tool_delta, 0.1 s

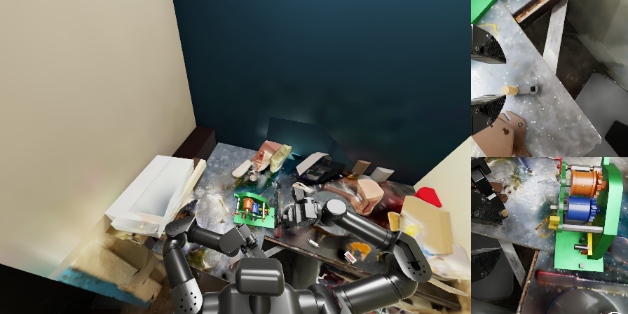R 225 925 421, -30 94 16, 95 32 -7, 30. L 71 1088 371, 9 99 11, -83 13 -54, 40. Camera 1192, 0 71 70, 100 0 0

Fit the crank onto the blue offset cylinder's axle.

R500500500500500500501 L504501502497505497501
